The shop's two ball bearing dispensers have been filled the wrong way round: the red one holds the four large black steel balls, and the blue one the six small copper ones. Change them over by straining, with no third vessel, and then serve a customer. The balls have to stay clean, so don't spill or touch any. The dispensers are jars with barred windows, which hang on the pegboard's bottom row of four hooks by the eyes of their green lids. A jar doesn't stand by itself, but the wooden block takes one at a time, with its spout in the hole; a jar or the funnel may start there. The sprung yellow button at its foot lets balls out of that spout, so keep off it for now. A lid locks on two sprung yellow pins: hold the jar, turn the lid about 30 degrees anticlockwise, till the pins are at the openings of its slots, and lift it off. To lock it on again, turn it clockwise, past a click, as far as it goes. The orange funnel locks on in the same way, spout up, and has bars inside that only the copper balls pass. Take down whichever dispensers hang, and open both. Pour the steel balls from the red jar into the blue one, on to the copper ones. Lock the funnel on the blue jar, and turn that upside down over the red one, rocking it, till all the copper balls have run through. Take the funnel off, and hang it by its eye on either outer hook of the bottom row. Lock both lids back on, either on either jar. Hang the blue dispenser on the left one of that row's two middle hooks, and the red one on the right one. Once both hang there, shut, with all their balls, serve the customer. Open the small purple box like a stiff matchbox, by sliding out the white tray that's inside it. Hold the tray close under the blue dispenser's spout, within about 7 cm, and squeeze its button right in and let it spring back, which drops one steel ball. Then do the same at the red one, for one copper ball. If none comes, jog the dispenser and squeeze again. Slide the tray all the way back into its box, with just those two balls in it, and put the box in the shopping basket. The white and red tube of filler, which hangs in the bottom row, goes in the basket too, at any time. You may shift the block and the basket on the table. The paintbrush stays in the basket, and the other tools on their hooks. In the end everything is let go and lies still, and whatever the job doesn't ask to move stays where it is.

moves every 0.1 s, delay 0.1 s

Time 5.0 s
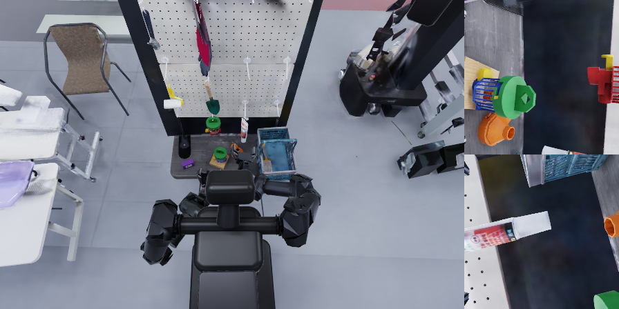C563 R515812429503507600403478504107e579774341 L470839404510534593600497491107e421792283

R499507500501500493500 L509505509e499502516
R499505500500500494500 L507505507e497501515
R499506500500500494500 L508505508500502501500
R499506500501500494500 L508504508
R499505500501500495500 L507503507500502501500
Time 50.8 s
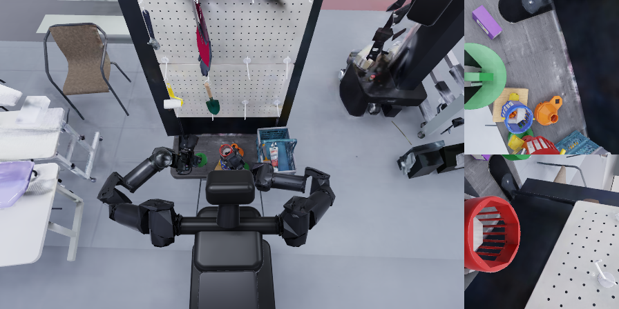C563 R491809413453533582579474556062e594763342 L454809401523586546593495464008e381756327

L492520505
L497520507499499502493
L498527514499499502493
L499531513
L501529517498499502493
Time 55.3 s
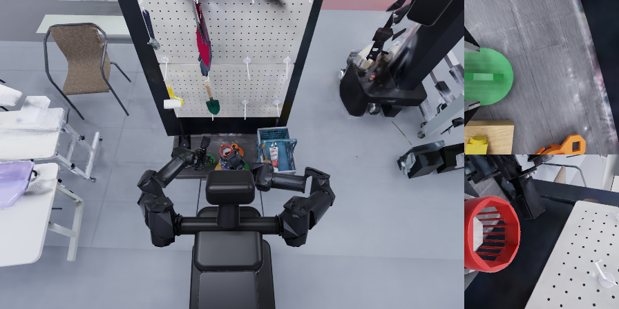C563 R491809413453533582579474556062e594763342 L460856424514590541594500467061e410772342

L506488478507502497520
L509492470511502495509
L508498470507502496500
L511497480509503495500
L513495486515503492500
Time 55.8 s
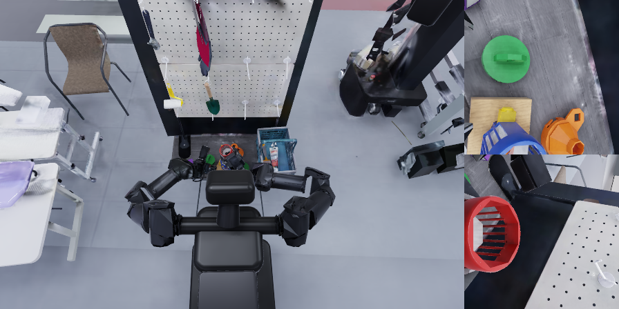C563 R491809413453533582579474556062e594763342 L464849414522580556593500464090e398775327

L514501481515504492500
L515501483514504492500
L515499486515503492500
L513500486515503493500e502511474
R504497500 L513502485514504493500
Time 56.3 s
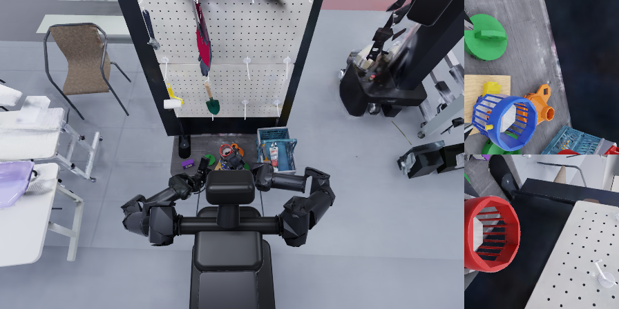C563 R491809413453533582579474556062e594763342 L471847408535558574591499458090e396778315

R509494499500501500490 L513500488514503492500
R513489500500502500490 L512501488514503492500
R514487501 L512503488513503493500
R511489502501502500490 L506505491508501496500
R509492501 L504504494505501497500
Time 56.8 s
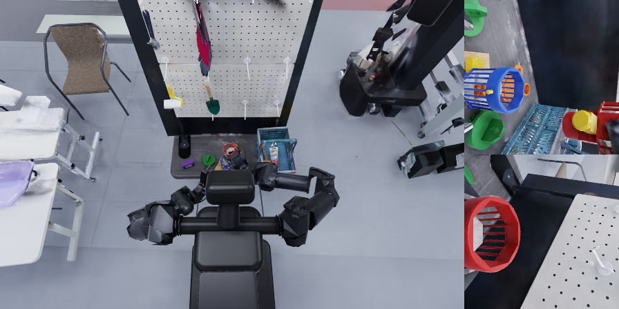C563 R496806412455534583580474554062e598761340 L478846403545532583588499453090e401784307

R507492500 L504500496505501498500
R508492501500501500490 L504502496504501498500
R506493501 L503501496504501498500
R505493500 L503502496503501499500
R506494500500501500490 L503502496503501498500
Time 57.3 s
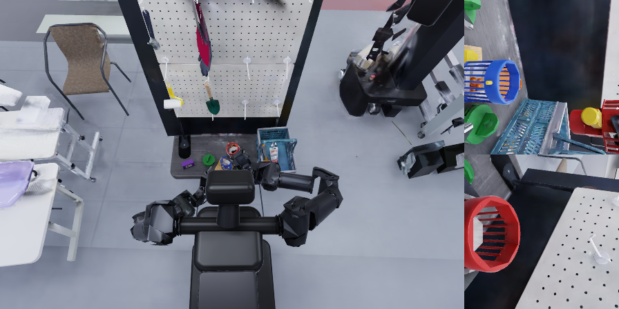C563 R500803412457534584581474552062e601758339 L480846402548522585587500451090e405787306

R506494501 L504501497504501498500
R504494501 L502502497
R501496501 L500502498
R499497500
R499498500
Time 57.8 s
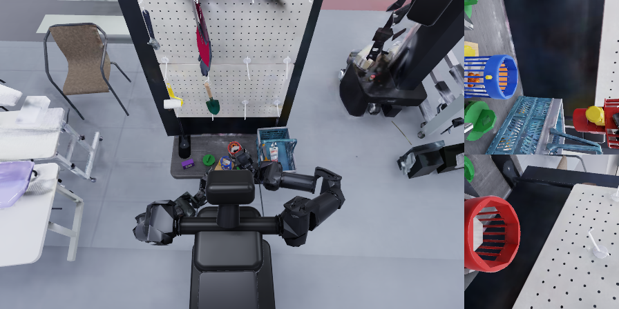C563 R502802413458534584581473552062e602757339 L481846401549518585587500450090e409788306

R499498500
R499498501
R499498501
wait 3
L503504504
L505509509
L511512519
L512513524501499500500
L510510523
L507507519
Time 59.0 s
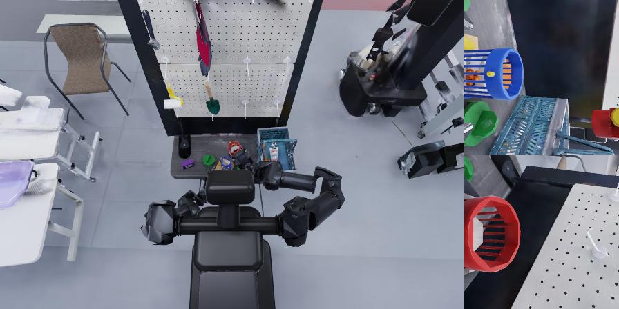C563 R502802413458534584581473552062e602757339 L486852408549517585587500450090e418791311

L506504517
L506501515
L505501512
L504501511
L503500510
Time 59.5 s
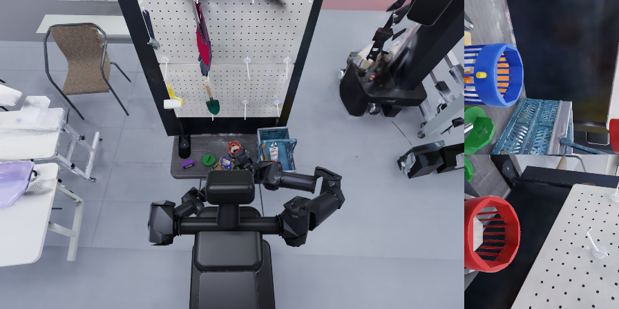C563 R502802413458534584581474552062e602757339 L489854414549518585587501450090e425792315

L502499509
L503500509
L504500509
L502499507
L500498504500499500471
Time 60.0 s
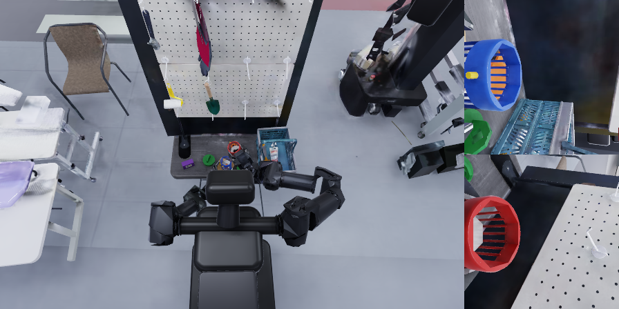C563 R502802413458534584581474552062e602757339 L490855417549518585587501450090e430792318

L500498503500499500471
L500498502501499499480
L499499502500499500495
L501499502
L500498501
